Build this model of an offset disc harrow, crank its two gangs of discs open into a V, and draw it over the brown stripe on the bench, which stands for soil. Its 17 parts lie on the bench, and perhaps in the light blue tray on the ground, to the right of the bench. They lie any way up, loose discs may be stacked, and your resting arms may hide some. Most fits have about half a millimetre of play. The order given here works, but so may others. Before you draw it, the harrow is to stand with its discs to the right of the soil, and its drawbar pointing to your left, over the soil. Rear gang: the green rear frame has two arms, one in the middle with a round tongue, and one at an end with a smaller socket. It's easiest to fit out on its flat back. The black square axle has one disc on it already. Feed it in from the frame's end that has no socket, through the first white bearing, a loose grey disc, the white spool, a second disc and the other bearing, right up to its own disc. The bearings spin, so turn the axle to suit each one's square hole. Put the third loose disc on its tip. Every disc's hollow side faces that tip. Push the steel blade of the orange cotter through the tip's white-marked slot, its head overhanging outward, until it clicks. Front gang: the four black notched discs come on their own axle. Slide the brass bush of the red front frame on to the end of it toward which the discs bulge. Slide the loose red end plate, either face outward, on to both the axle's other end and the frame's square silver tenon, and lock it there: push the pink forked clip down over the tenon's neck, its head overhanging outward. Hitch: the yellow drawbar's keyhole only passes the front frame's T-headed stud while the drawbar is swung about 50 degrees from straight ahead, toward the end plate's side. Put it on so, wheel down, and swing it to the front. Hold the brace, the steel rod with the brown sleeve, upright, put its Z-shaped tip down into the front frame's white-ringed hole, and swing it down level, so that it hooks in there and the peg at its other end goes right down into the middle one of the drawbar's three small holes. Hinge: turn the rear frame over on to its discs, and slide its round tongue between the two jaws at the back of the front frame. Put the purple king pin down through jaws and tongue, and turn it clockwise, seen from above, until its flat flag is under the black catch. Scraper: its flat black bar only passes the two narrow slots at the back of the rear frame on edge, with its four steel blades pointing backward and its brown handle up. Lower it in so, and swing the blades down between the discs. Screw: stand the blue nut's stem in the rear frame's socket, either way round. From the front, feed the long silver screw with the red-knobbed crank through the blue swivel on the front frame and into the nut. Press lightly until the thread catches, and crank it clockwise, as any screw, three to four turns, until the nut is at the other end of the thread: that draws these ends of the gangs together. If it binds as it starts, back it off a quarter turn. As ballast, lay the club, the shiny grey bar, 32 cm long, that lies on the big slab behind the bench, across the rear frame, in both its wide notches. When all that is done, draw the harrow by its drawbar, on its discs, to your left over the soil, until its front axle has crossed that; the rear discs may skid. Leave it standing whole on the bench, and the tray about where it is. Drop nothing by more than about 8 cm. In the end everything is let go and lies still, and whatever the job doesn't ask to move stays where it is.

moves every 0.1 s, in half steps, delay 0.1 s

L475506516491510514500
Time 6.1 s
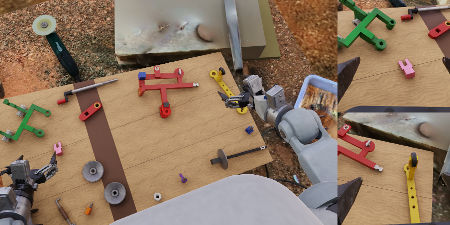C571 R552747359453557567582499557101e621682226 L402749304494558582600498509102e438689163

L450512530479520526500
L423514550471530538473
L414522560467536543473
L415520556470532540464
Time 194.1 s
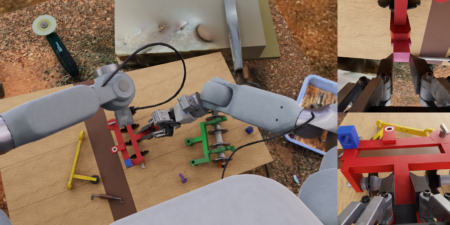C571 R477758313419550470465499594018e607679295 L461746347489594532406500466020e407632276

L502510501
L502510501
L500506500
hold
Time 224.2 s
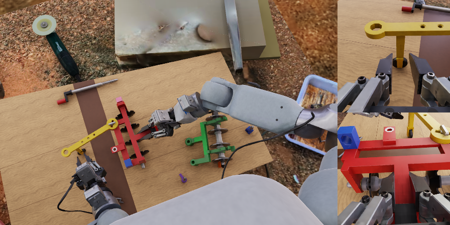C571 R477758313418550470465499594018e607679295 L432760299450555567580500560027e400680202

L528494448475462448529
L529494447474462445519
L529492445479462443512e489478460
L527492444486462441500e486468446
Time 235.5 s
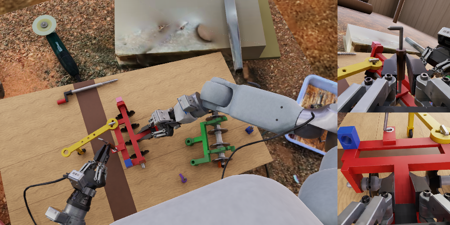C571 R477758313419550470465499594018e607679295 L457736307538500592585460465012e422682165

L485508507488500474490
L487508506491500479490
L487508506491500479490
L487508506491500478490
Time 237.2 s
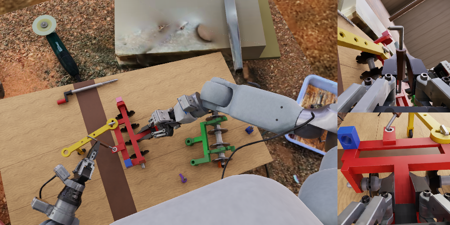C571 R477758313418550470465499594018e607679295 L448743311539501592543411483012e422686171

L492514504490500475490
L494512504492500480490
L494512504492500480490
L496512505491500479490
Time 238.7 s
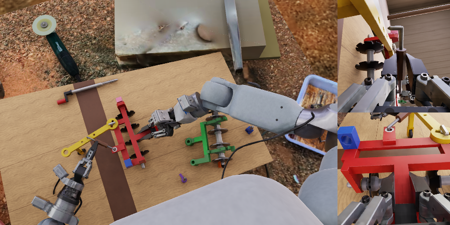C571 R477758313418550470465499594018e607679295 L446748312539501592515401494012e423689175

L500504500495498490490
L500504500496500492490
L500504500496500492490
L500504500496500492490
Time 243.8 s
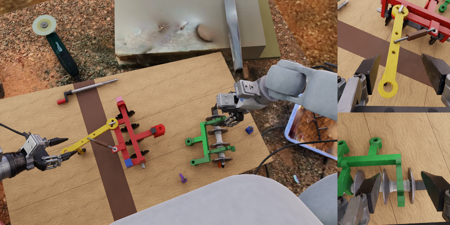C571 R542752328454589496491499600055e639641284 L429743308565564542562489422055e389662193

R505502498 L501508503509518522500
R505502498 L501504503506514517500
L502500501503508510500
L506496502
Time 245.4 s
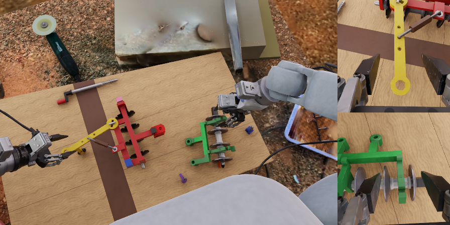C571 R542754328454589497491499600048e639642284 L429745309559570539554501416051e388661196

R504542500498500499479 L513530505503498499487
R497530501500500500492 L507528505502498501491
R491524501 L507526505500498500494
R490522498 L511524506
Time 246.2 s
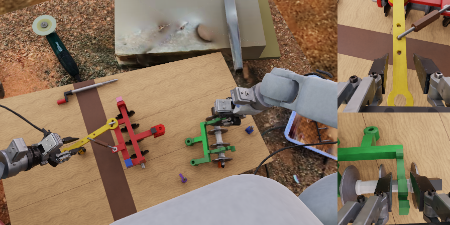C571 R541763327454589496491499600025e637647285 L434753311560570540555501416033e391666198

R496504500 L505512508
R496504500 L500508504
R497502501499500502475 L499506502
R500502500500500500475 L499506504
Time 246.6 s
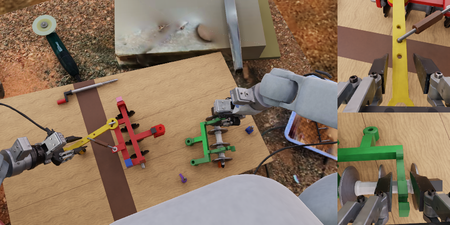C571 R541763327454589496490499600016e637648285 L435754312560570540555501416033e391668199

R498500499498500499485 L499506502500500500467
R499496502500500500491 L497504501500500500467
R497496501500500500491 L496502500502498501478
R497496501500500500491 L497502501502498501483
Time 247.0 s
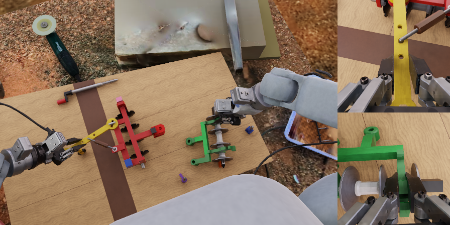C571 R542763327454589496490500600010e637648285 L436755312560569540555501416018e392668199

R497496501 L496502500499500502483
R497496501 L494502500499500502483
R497496501 L496500500
R497496501
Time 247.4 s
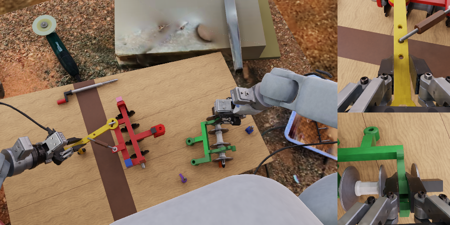C571 R542763327455589496491500600010e637647285 L436755312559570540554502416018e392668199

R497496501
R497496501
R497498503
R497498503
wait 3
R497480501
R497460501
R482452515498494516491
R467456526494490532491
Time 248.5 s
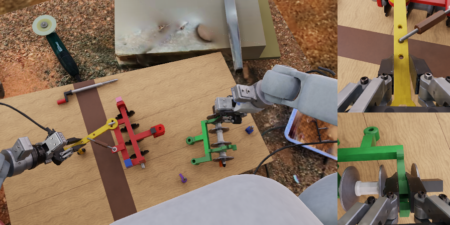C571 R539756327450587494488500599010e636647285 L435755312559570540555502416018e392668199

R461480547494488545491
R452496559492486555491
R459512557490488550491
R472518558493492540491
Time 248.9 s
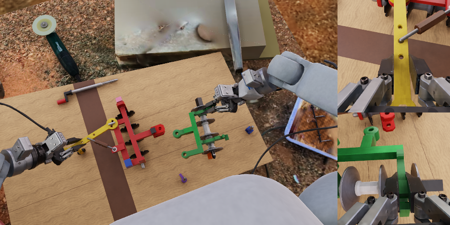C571 R528753335424562481476501597010e630656288 L435755312559570540555502416018e392668199

R484530543497496526491
R491540531496498516491
R499536515498500506491
R500528511
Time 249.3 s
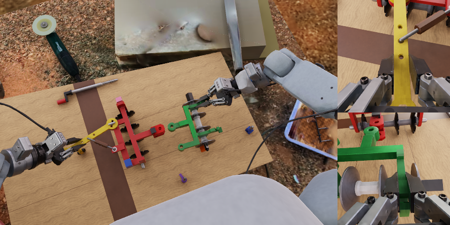C571 R524758340417551477473499596010e621668292 L435755312559570540555502416018e392668199

R503516503e491514495
R498506499e493512495
hold
hold
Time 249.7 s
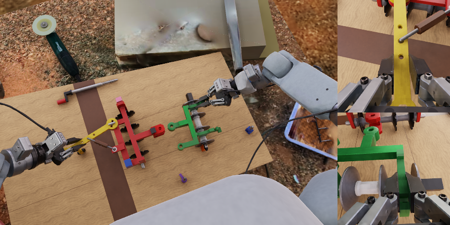C571 R525760341417551478473499596010e619670292 L435755312559570540555502416018e392668199

hold
hold
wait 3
R496502499499500502491
R492504499
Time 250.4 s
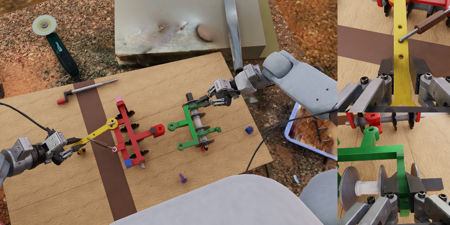C571 R524760341417551477473499596010e619671292 L435755312559570540555502416018e392668199

R490504498499500504491
R493504497
R492502499
R492500499
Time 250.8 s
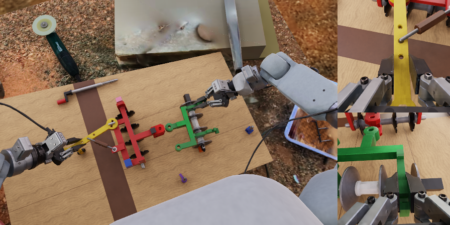C571 R522761340416549477473499596010e617672292 L435755312559570540555502416018e392668199

R492500499
R491500496
R491502496
R489500496
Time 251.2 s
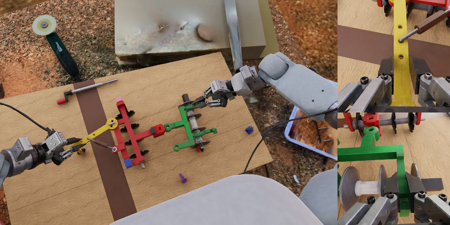C571 R521761340416549477473499596010e617672292 L435755312559570540555502416018e392668199

R493500495
R497500497
hold
hold
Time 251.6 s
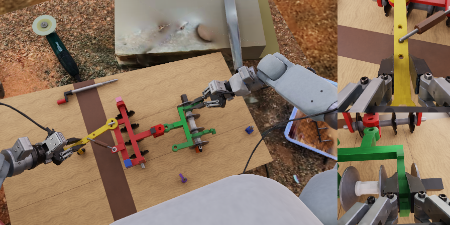C571 R520761340416549477473499596010e617672292 L435755312559570540555502416018e392668199

R493500497
R485500494499500502491
R489500496
R489500496
R488500498
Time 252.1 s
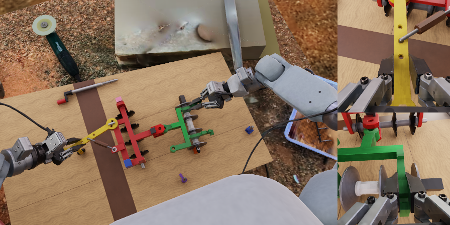C571 R518761339416549477473499596010e616673292 L435755312559570540555502416018e392668199

R487500495
R487500495
R487498495
R487498495499502502491
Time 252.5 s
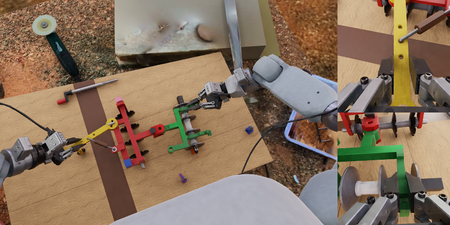C571 R516761338416549477474499596010e616673292 L435755312559570540555502416018e392668199

R493498497
R496498499
R496498499
R496498499
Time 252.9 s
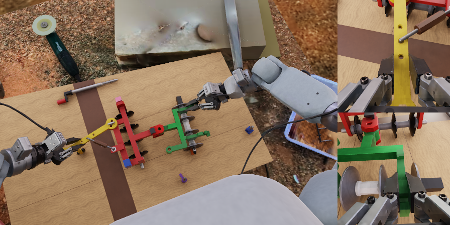C571 R515761338415548478474499597010e616673292 L435755312559570541555502416018e392668199

R496498499
R496498499
hold
hold
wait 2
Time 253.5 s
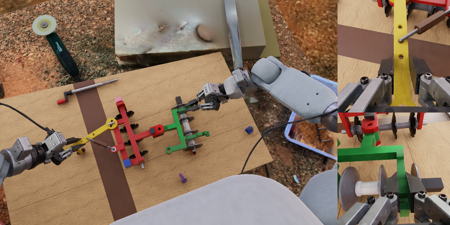C571 R515761338415548478474499597010e616673292 L435755312559570541555502416018e392668199

hold
hold
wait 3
R501500503500500500514 L501502498500500500514
R501500503500500500511 L501502498500500500511
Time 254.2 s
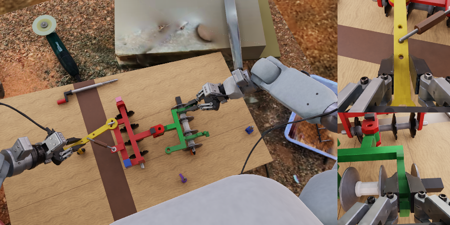C571 R515761338415548478474499597010e616673292 L435755312559570540555502416018e392668199

R504502501501500498509 L498502499500500500509
R507508498
R507508498 L496500500
R509510499 L496500500
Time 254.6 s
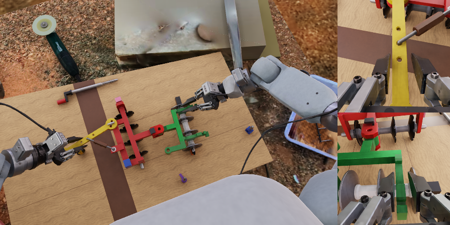C571 R514760338414547478474499597019e616673292 L436755312559570540554502416027e391668199

R509510499 L496500500
R523502502 L483488494
R538492506 L473476486
R553484511 L463468484
R556482510 L465466485
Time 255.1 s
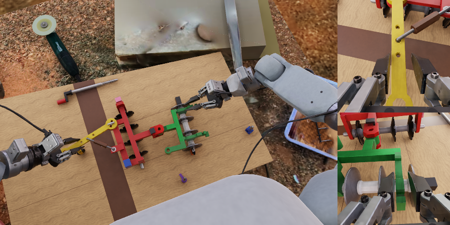C571 R519757340415547478474499597019e619671291 L433751310560570540555502416027e390665197

R557480507 L478480492
R558476505 L488494498
R534478459499502497500 L496500499
R510480416499506497500 L494500500
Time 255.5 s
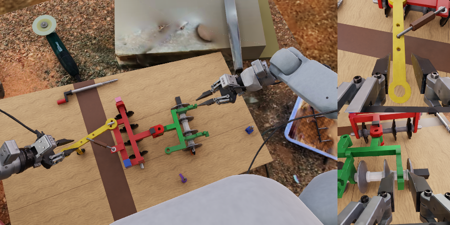C571 R528751340414547480476498597019e626664288 L430749308559570540555502416027e389663195

R493492365497504497511 L494498500
R488498348497504497511 L494498500
R487504339497504497523 L494498500
R486506337496506499517e542448452 L495500502
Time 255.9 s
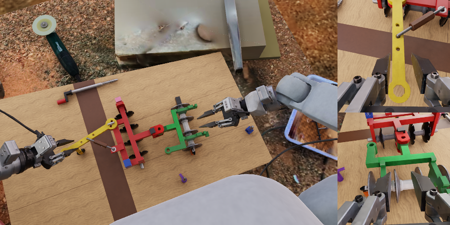C571 R526749315414549485482498598033e637653279 L430749308559570540554502416027e389663195

R487504348496506499522e533456459 L495500502
R489502359496504499514 L496500500
R494516391498504499509 L496500500
R496534407 L496500500
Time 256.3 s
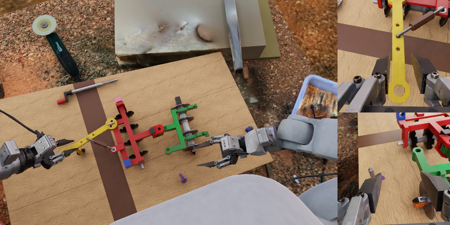C571 R523750290413548489487499599055e642646272 L430749308559570540554502416027e389663195

R500538438497502497500 L495500502
R500532460 L495500502
R505522481 L496500500
R508516490 L496500500
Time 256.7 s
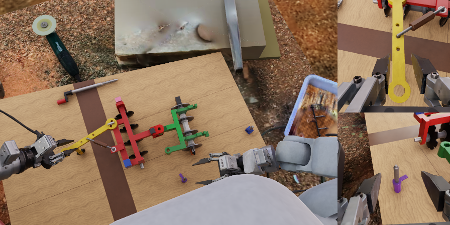C571 R522755281413548489488500599055e642648270 L430749308559570540555502416027e389663195

R508510496 L496500500
R506508496 L496500500
R506508496 L496500500
R506508496
R506508496
R506508496
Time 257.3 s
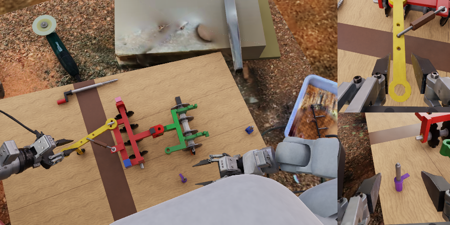C571 R522755281413549489488500599055e642648270 L430749308559570540555502416027e389663195

R505506498
R503502499
hold
hold
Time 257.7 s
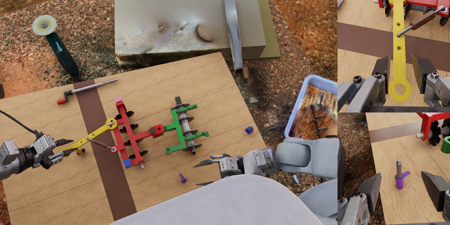C571 R523756281414549489488500599055e642649270 L430749308559570540555502416027e389663195

R488516498500500500469
R476530495501498498469
R474530497501498498477
R482522502503500499493
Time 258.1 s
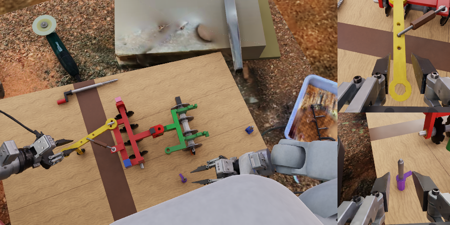C571 R519760280414550489487500599026e641653269 L430749308559570540555502416027e389663195

R485518499
R485514499
R485510501
R489508502
